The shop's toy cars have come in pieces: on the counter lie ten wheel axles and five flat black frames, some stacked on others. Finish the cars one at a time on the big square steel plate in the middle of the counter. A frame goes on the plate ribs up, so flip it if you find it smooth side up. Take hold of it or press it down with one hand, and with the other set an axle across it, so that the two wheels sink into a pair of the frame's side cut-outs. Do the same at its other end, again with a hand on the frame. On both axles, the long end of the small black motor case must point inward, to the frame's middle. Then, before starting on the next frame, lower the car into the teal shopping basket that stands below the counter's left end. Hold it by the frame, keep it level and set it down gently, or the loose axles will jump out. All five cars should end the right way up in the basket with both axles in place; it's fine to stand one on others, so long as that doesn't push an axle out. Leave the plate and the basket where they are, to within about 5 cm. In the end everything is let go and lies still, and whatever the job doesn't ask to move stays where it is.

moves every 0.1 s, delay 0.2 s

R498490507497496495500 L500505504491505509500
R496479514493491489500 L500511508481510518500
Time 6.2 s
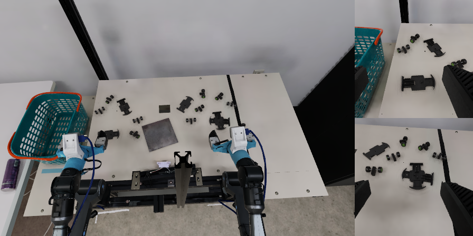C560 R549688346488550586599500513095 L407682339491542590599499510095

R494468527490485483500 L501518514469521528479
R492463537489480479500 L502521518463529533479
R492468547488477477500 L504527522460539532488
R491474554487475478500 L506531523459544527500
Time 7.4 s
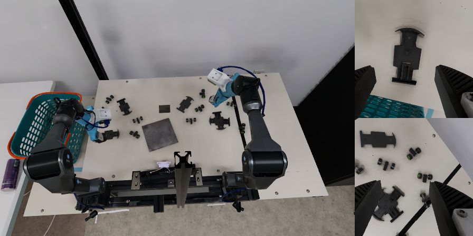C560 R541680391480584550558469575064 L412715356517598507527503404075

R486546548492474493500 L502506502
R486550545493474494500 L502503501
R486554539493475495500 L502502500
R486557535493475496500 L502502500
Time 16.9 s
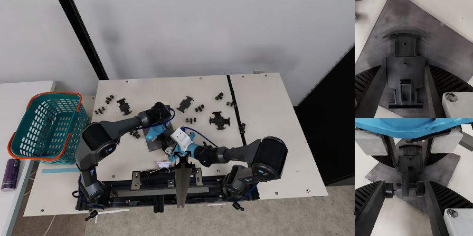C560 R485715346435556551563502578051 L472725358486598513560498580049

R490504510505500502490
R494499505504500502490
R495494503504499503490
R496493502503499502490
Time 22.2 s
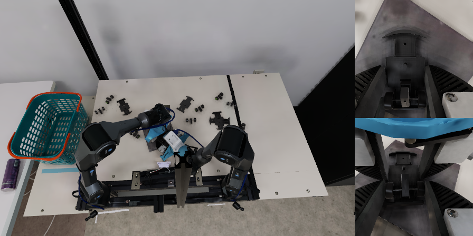C560 R479722352439549562568493573051 L472726358487598515561496579049

R502501499
R502501499
R503501498
R503501498
R502501498
R502501499
R502501499
R502501499
R502501499
R502501499
R502501499
R502501498
R502501499
R502501499
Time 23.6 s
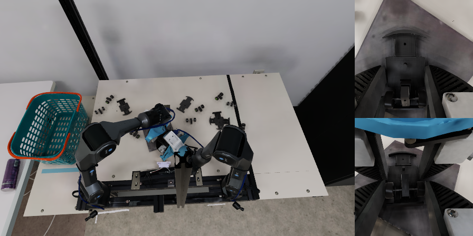C560 R479722352439549563569493572051 L472726358487598515561496579049

R502501499
R502501498
R502501498
R502501499
R501500499
R501501498
R501501498
R502501499
R502501499500499499517
R501500499500499500517
R501501498500499500512
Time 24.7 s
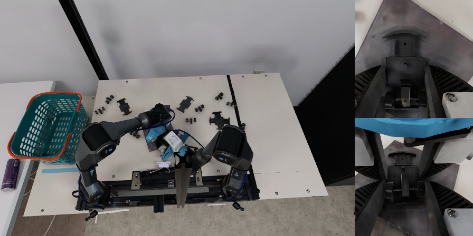C560 R479722352439548563569493572053 L472726358487598515561496579049

R501501498
R502501499
R502501499
R502501499
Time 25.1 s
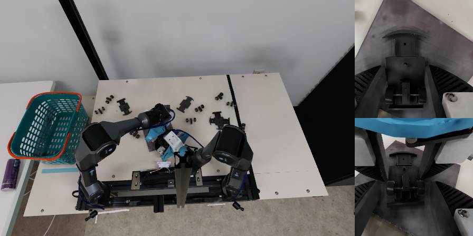C560 R479722352439548562568493573067 L472726358487598515561496579049

R502500499
R502500499
R509492493499500498500
R516483487498500496500
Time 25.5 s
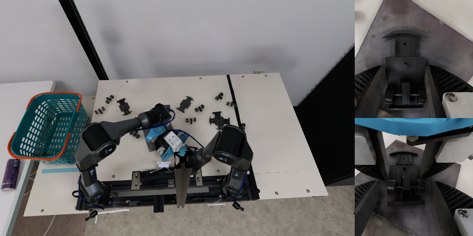C560 R479722352439549562568493573067 L472726358487598515561496579049

R523475479488499502500 L500493500501509500490
R527473473478497508500 L499485500501517500490
R526483468475494504500 L499487501501537500490
R525494466477492497500 L498489502502552500490
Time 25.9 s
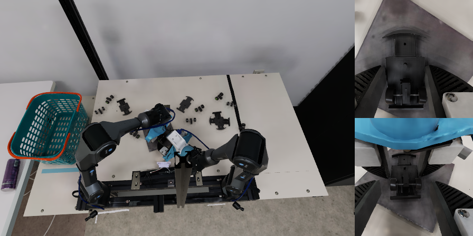C560 R484715348438551559568499573067 L472726358487598515564497577049

R526502473483492486500 L498493502502562501490
R527501483488495481500 L500495504503565500490
R534498498488500478500 L500495504503566499490
R541497508486504477500 L500495503503566499490
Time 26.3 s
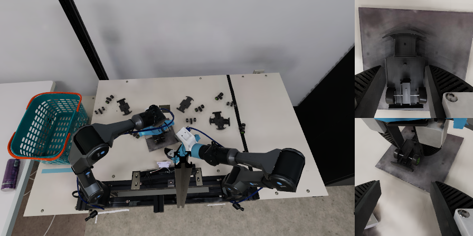C560 R492712339437567540564515576067 L472724358495598519595499532049

R552496518485510476500 L500495502503566499490
R560496522484514476500 L501495502503566499490
R553499530484519479500 L501494502503566499490
R544502537484521482500 L501494501503566499490
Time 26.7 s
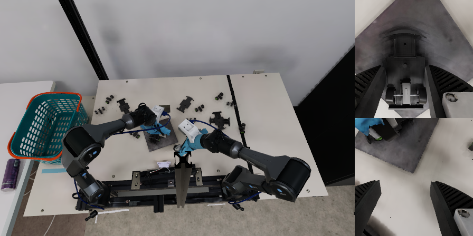C560 R505711343459585533572509569067 L473725359510598515592497460049

R525504548483525487500 L501498501503557499490
R511504556482528491500 L501502500502547499490
R502504560482530493500 L501503500501528499490
R500504561482531494500 L500501499500514499490
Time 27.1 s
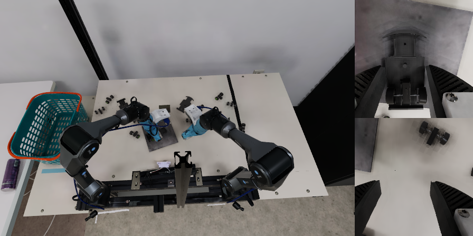C560 R516712358483596523588504548067 L474725359519598506545496411049

R501511546484525494500 L500498500500505499490
R502517532485519494500 L500497500
R504514514490511495500 L500497500
R504506504494505497500 L501497500
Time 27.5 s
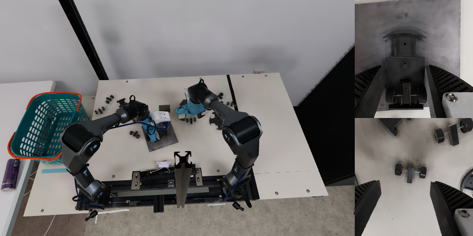C560 R514716378495599509598504518067 L474726359521598502528496404049

R504499499497502498500 L501498500
R504497499 L500498500
R503497499 L500498500
R503498499
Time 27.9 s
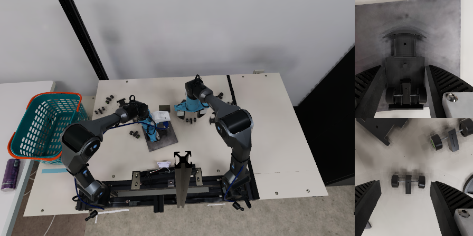C560 R514719380498600503599502512067 L474726359521598502528496404049

R503498499
R503498499
R503498499
R503498499
R502499500
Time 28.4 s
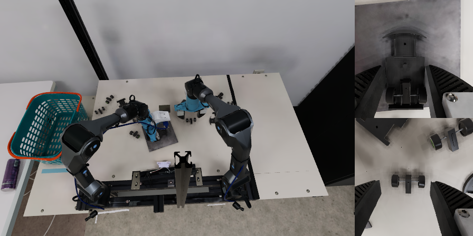C560 R514719380498600503599502511067 L474726359521598502528496404049

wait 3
L500501500
L500503500
L500505500
L500507499
L499509499
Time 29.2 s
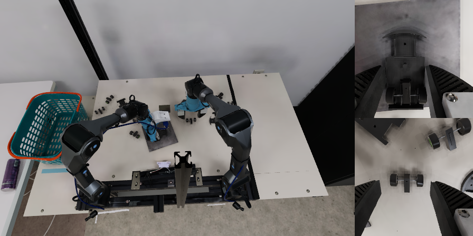C560 R515718380499600502599501511067 L474726359521598502528496404049

L499510499
L499512499
L499513499
L498514499
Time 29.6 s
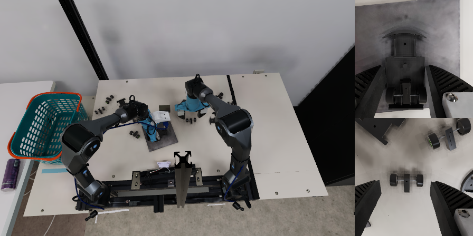C560 R515718380499600502599501511067 L474726359522598502527496404049

L500500500
hold
hold
L500502500
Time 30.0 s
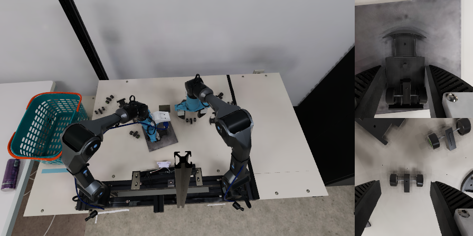C560 R515718380499600502599501511067 L474726359522598502527496404049

L499503500
L499503500
R500509500 L499503500
R501517500499501500500 L499503499
R501520499499502499500 L499503499
R501520499 L499503499
R500513500 L499502499
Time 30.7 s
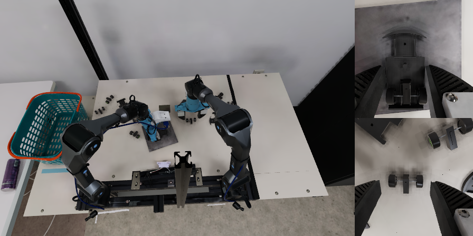C560 R515721380500600501599500511067 L475726360522597503527497404049

R499507500 L499503499
R498504500500500501474 L499503499
R498503500500500501474 L499503500
R499503500500500501484 L499503500
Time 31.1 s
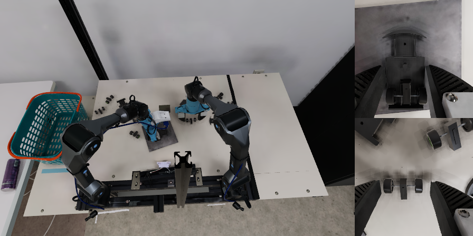C560 R516724380500600500600500509062 L475726360522597503528497404049

R499503500500500501491 L498502499
R498502500500500501491 L499502499
R498503500500500501491 L499502499
R498503500 L499502500
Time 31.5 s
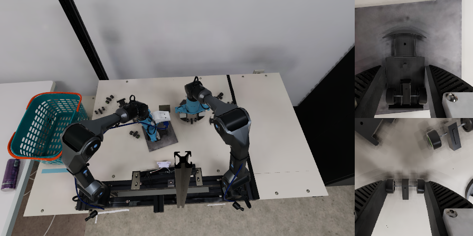C560 R516724380500600500600500509050 L475726360522598503528496404049

R498502500 L498502500
R498484500503500502490 L499502500
R498465500505500503490 L499502500
R486465491498517511490 L499502500
R473472482490534518490 L499502500
R462485474481548523490 L499502500
R456492470475554525490
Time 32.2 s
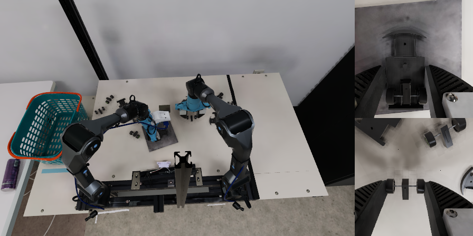C560 R514717380496600502600504500050 L475726360522598503528496404049

R455493473472556525490
R456495474470556523490
R457496476467555522490
R457495481466555521490
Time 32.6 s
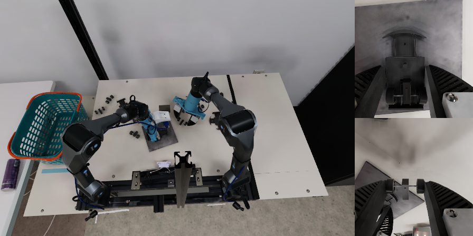C560 R503715371469594486579518442050 L474726360522598503528496404049

R455499487475542515490
R453504490484528510490
R463510494493514506490
R471516493497506504490
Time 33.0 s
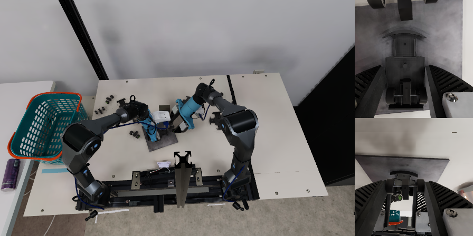C560 R492716365445581481534501406050 L474726360522598503528496404049

R484513495499503502490
R492508498
R495503499
R496501498
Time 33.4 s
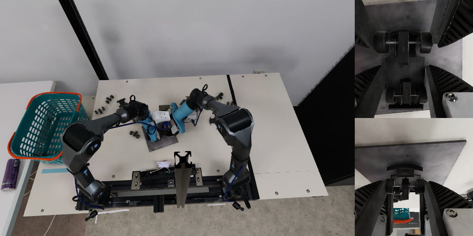C560 R484719363441579482527498404050 L474726360522598503528496404049

R496501498
R497501498
R497501498
R497501498
R496501498
R496501498
R497501498
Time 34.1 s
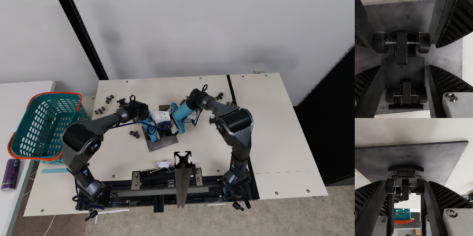C560 R484720363441579483526498404050 L474726360521598503528496404049

R498501498
R498501498
R498501499
R498501499
R498501499
R498501499
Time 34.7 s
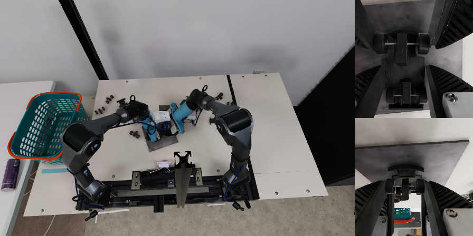C560 R484720363440579483526499403050 L474726360521598503528496404049

R499501498
R499501499
hold
hold
hold
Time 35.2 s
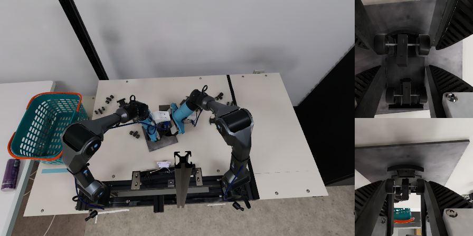C560 R483720363440578483526499403050 L474726360521598503528496404049

R498503499
R498506499
R498507499
R499507499
R499506499
R500506500
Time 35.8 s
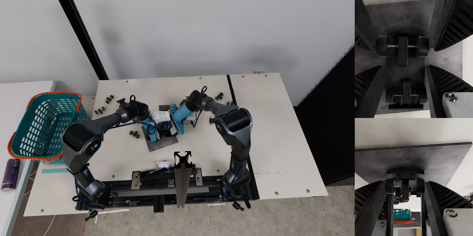C560 R483721362440578483526499403050 L474726360521598503528496404049

R500504500
R500502500
hold
hold
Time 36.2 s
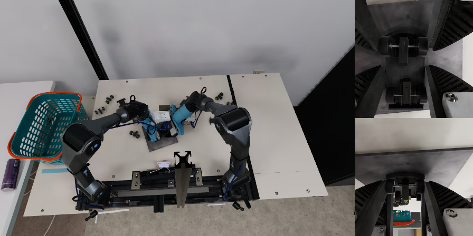C560 R483723362440578483526499403050 L474726360521598503528496404049

R500501499499499500518
R500501499499499500518
R500500499500499500513
hold
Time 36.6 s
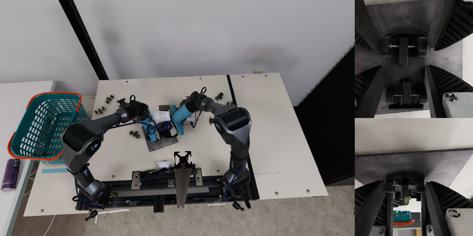C560 R483723362440578483526498403060 L474726360521598503528496404049

hold
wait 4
R508490502
R517482505
R524475506
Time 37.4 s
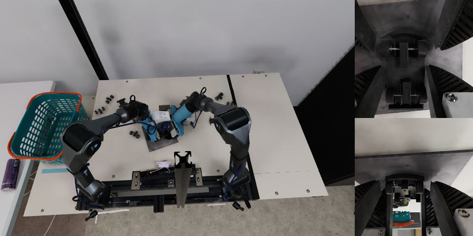C560 R483724362440578482526498404067 L474726360521598503528496404049

R528472508
R520480505
R511489502
R505495501
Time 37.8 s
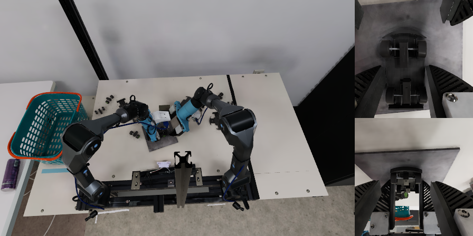C560 R489717364440578482527499404067 L474726360521598503528496404049

R503497501
R503497501
R503497501
R503498502
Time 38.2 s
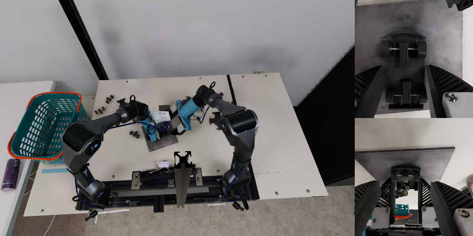C560 R490716364440578481528499404067 L474726360521598503528496404049

R503497502
R503497502
R503498501
R503498501
R503498501
R503498501
R503498501
R503498501
R502498501
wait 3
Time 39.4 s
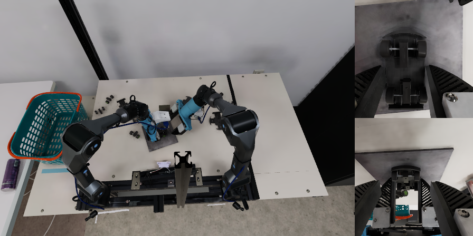C560 R491715364440578482527498404067 L474726360521598502528496404049

R516499509507496496500 L498484500500499499490
R533500516513493493500 L497468500
R553500525520488488500 L478462502501488499490
R564501530525485486500 L460460507502477499490
R570502532526482483500 L440469510503467499490
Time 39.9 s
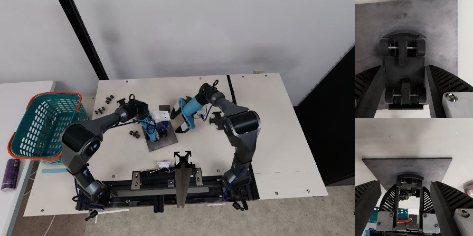C560 R497715368444582486531504405067 L473723358521598500529494404049

R571502533526481481500 L429479508502462500490
R572502536525480479500 L424485506501460500490
R572501538524479478500 L424486506501460500490
R572500539522479477500 L425485506502460500490
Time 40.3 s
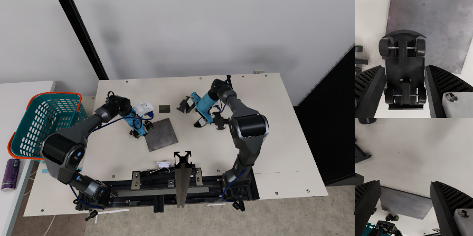C560 R519715377460592499550521416067 L454715361519598509560495420049

R572500538521478476500 L425485506502460500490
R573500538519478475500 L425485506502460500490
R573500538518477474500 L425486505502460500490
R573500539515477473500 L425486505502460501490
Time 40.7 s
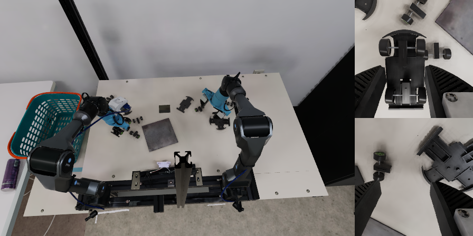C560 R541715388481597513572524435067 L429711363513598516589496455049

R573502539513477472500 L425485506502460501490
R559510533509481476500 L424483508503460501490
R545517526507485481500 L424485510503459501490
R524515518504490489500 L423490511502459501490
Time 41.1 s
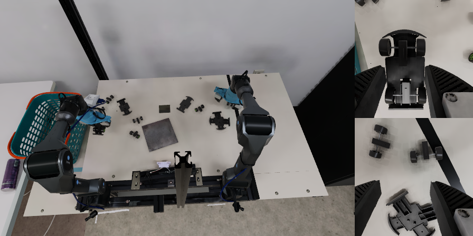C560 R563714399502596527590510457067 L404708363504598519600497499049

R511510511502494494500 L423493511502458501490
R503507505501496498500 L423494511502458501490
R501505504501497499500 L423494511502458501490
R500505504 L424495511502458501490
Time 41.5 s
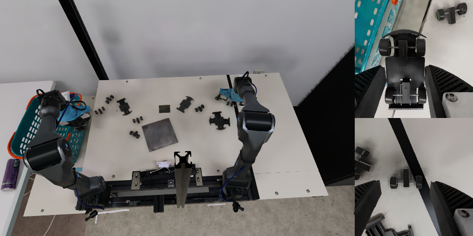C560 R572717404511594532594501466067 L379707365494598519590497544049

R500505503 L424496511502458501490
R499505503 L436513509502462501490
R499505503 L449530508502466501490
R499505503 L463549507501471501490
